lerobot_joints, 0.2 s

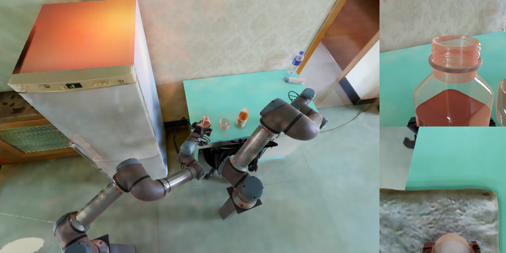R joints 22 -56 92 -126 -90 -338, 371 -1002 35, 0 1 -100, 100 1 0, 40. L joints 18 -19 56 -191 -68 -190, 530 -407 71, 62 -67 -41, -74 -68 0, 68. Camera -138 -43 1331, 47 -17 -86, -35 -94 0
{"right_j1.pos": 22.3, "right_j2.pos": -55.8, "right_j3.pos": 92.2, "right_j4.pos": -125.7, "right_j5.pos": -89.6, "right_j6.pos": -337.9, "right_grip.pos": 46, "left_j1.pos": 18.3, "left_j2.pos": -19.5, "left_j3.pos": 55.9, "left_j4.pos": -190.8, "left_j5.pos": -68.2, "left_j6.pos": -189.6, "left_grip.pos": 77}

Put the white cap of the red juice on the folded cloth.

{"right_j1.pos": 21.9, "right_j2.pos": -55.6, "right_j3.pos": 92.0, "right_j4.pos": -125.8, "right_j5.pos": -89.6, "right_j6.pos": -337.9, "right_grip.pos": 0, "left_j1.pos": 18.3, "left_j2.pos": -19.5, "left_j3.pos": 55.9, "left_j4.pos": -190.8, "left_j5.pos": -68.2, "left_j6.pos": -189.6, "left_grip.pos": 33}
